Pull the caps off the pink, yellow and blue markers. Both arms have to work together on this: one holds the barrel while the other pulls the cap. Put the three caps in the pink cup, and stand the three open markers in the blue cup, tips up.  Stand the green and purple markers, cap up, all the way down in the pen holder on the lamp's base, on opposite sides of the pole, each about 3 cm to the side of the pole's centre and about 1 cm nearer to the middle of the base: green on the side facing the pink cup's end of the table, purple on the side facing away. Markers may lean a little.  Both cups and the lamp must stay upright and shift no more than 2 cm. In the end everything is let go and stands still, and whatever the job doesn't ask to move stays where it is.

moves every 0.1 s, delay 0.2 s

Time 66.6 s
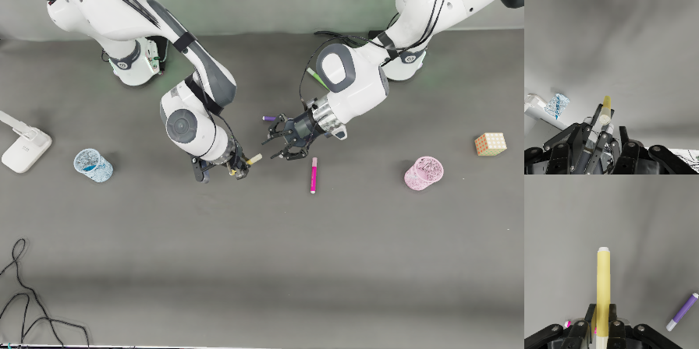C570 R481724342529594515472494596014e394614419 L498708346425563482551539423041e623612407

L493510497
L484519494500499500500
L477524493
L470527491
L470523490
L475520489
L483516490500499502493
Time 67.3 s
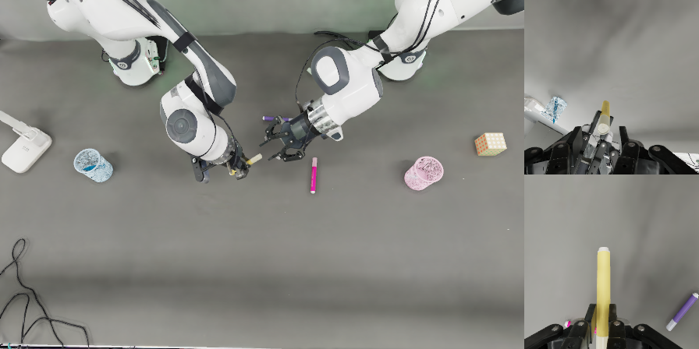C570 R481724342529594515472494596014e394614419 L495712346426564482552538423041e621614405

L488512490500499501493
L491510492499499501493
L491509493e497517484
L490509495
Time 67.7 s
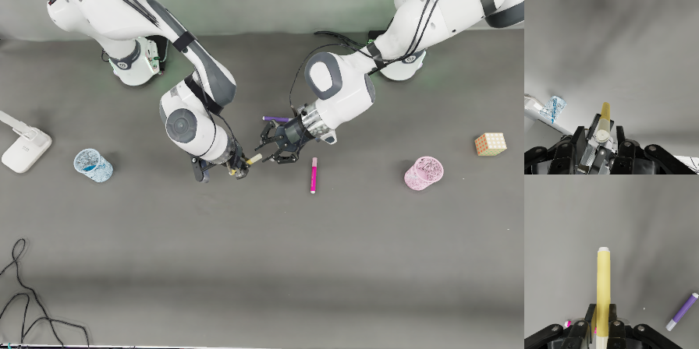C570 R480724342529594515472494596014e394614419 L492714345425564482552539424034e619617401

L490509496
L490510498
L493510500
L496510501
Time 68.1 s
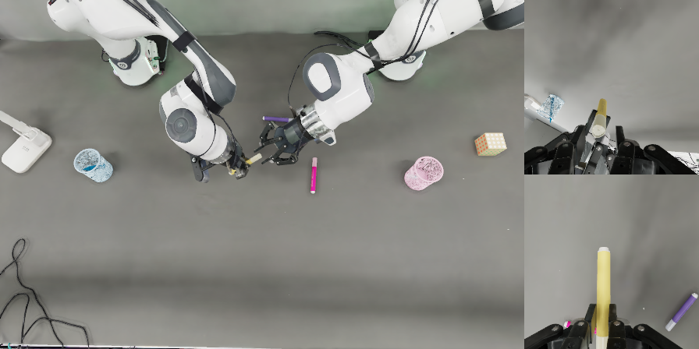C570 R480724342529594515472494596014e394614419 L491714343426564480553537424034e618619400

L499507501
L501503501501500500466
L502499501500500500466
L502497501500500500467
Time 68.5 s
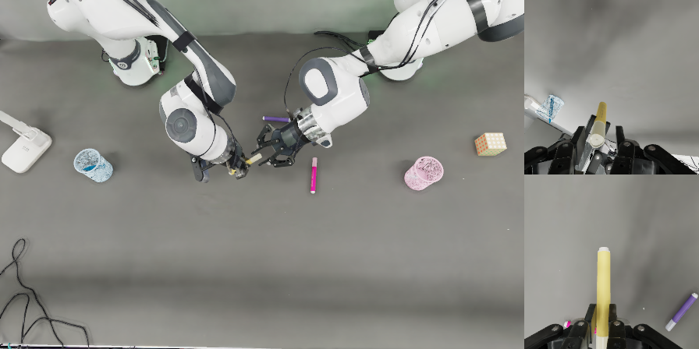C570 R480724342529594515472494596014e394614419 L489717343425563481552539424034e618622396

L504498500500500499483
L504498500500500499484
L504498500500500499484e502495504
L504498500e502495504
L504498500
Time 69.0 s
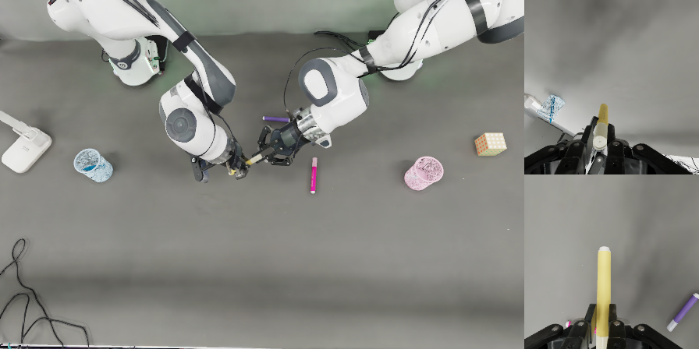C570 R480724341530594514472494596014e393614419 L489717343425563481552540424017e618623396

R501500503 L505498501
R501500503 L505498501
R501500502 L504498501
L504499500
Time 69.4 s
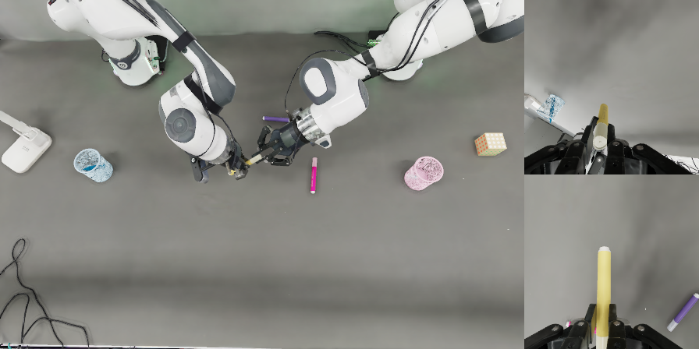C570 R480724341530594514472494596014e393614419 L488717343425563481552540424017e618622396

R498502501 L505497500
R496503500 L506496500
R493505498 L510493500
R491507497 L513490501
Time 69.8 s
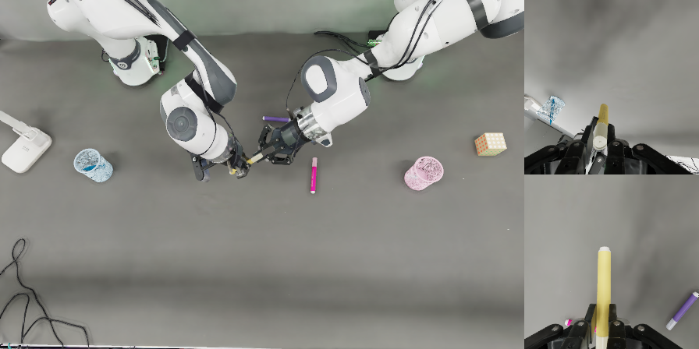C570 R481724342530594514471494596014e393613419 L489717344425564482552539424017e618621398

R488509496 L519484502
R485511495 L525479503
R470512492501503499490 L536476504498500499490
R461510490501504497490 L544476504498500498490
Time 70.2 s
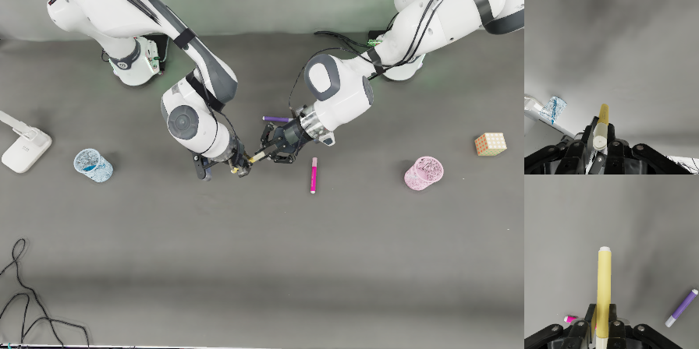C570 R482723343530594515471494596014e393613419 L491715345425564482552540424017e620619400

R462504491501504495490 L542480506498500497490e507459553
R459496488500506492490 L539488510499502495490e497461556
R457490487499507491490 L535493510496504493490
R453488487499508490490 L533495509495505492490
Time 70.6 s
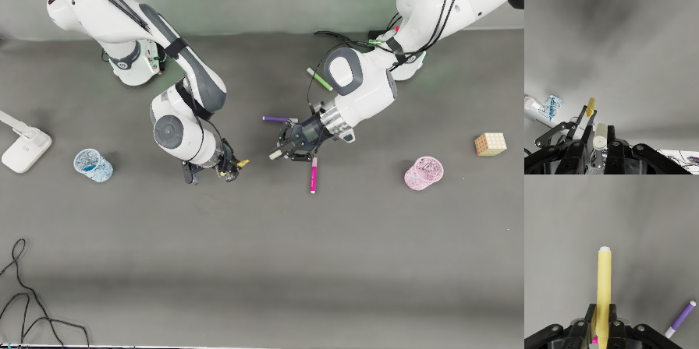C570 R472727341531594516475491596014e390612419 L505710343426565481553538424017e627611409

R462489490498507492490 L522496508496503494490
R461489490498507492490 L522496507497503494490
R461490490498508491490 L522495505496504495490
R457490489498508490490 L524495504496505494490
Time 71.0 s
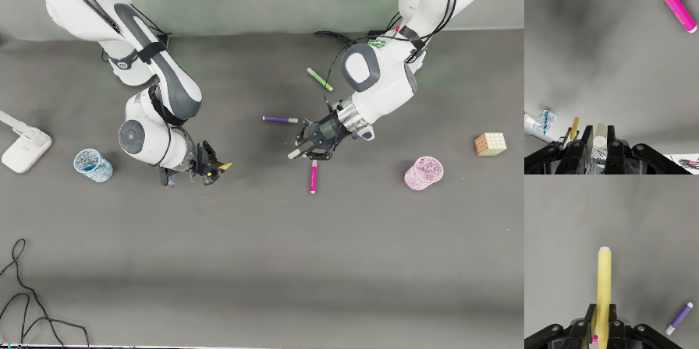C570 R460725339538591515482491598014e384608421 L518711344432571481554531422017e625602422

R464492489498507492490 L517493503496505495490e480487537
R461491489497507493490 L519494502495505494490e465488546
R460489490497508492490 L519493501494506494490
R456488490497509491490 L523493500493507493490
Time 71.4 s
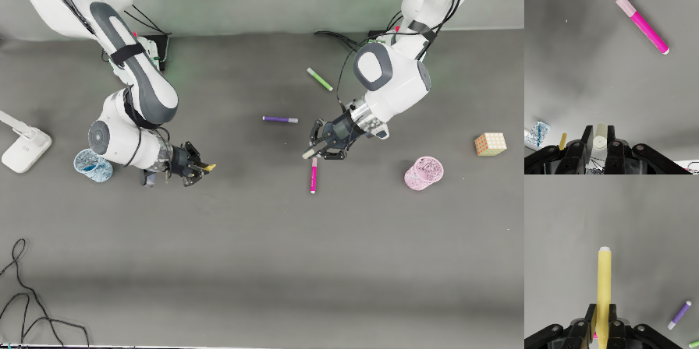C570 R447723337546588513489491599014e378605425 L530713344437575482555527421017e620598434

R462490491497508493490 L516491498492506493490
R459489492496509493490 L515489495491506492490
R459488494496509493490 L513487495492507494490
R455488494496510492490 L514488496493508495490
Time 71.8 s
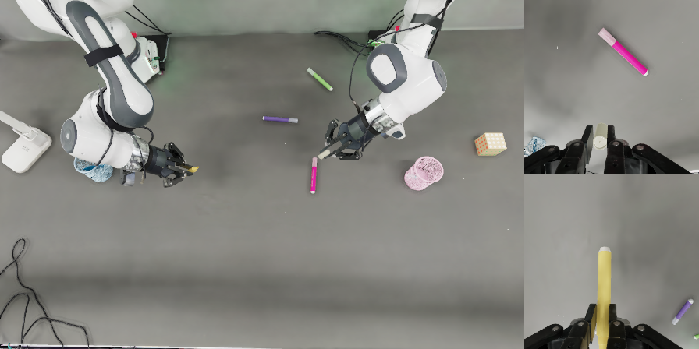C570 R437722336551585509496492600014e374603428 L541716345442580484555524420017e609597445

R462489494496508494490 L507489498494508497490
R460488495496509494490 L509490498494509496490
R459487496495509493490 L511491499495510496490
R455485497495510492490 L515492499495511495490
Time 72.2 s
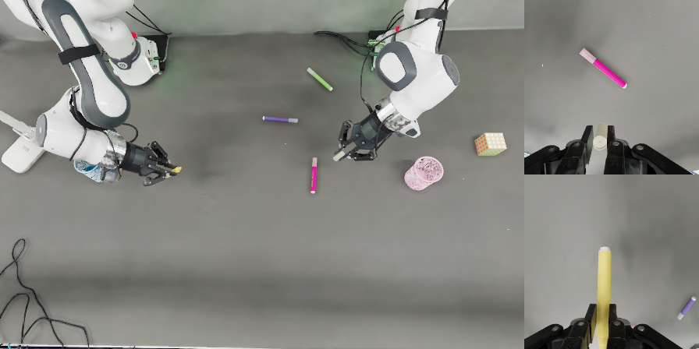C570 R424720335556582503505493600014e370601432 L552716343449584482557517419017e601598453

R462487497495508494490 L508491499495510496490
R460485499495509494490 L509492498495510496490
R460483500495510494490 L511493498496510495490e501500504
R456481500495511493490 L516494498496511495490
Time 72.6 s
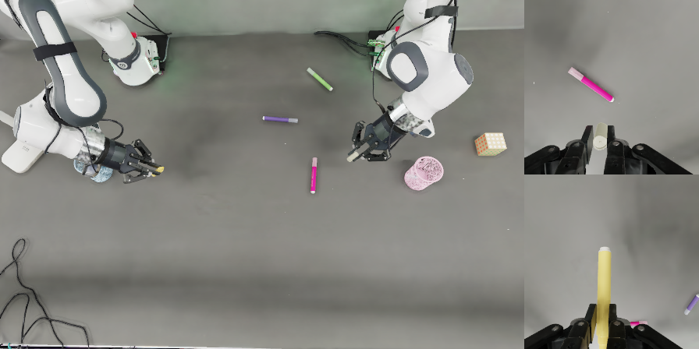C570 R414718335560580497513494599014e366599436 L561717343454587483556513418017e599598455

R462483500495508494490 L509493497496510497490
R461481501494508494490 L510494496496510497490
R460479502494509494490 L513495496497510496490
R456478502493511494490 L518495496497510495490
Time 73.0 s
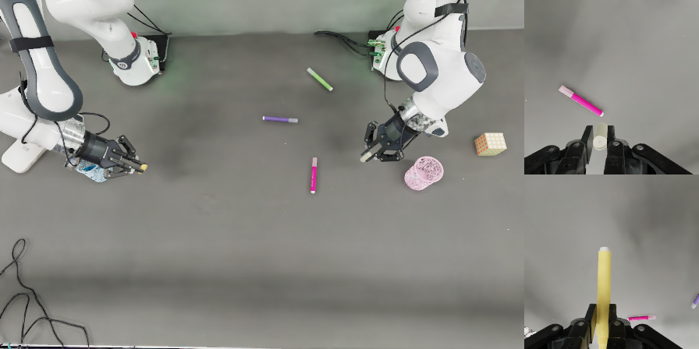C570 R403715337563577490521495598014e363597442 L571718343460590483555509417016e599598456

R464480502494509495490 L511494495497510497490
R462479504493509495490 L513494495497510497490
R461477504493510495490 L514495495497510497490
R456476505493511495490 L519496494498510496490
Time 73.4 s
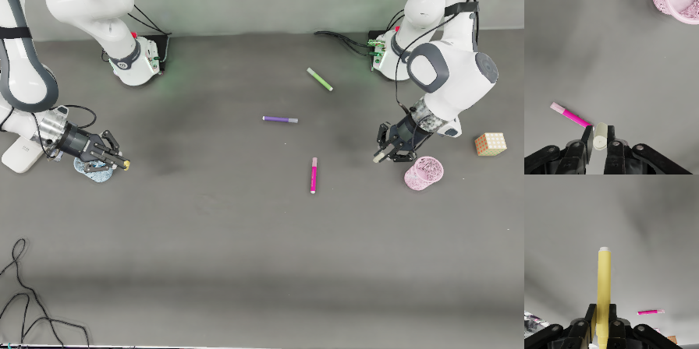C570 R392711338565574483530497595014e360596449 L581719343466593485555506417016e599598456

R463479503493509495490 L511495494497510497490
R461480505492510495490 L512495493498510497490
R459482506492512495490 L514495493498510497490
R454484507492514495490 L519496492498510497490
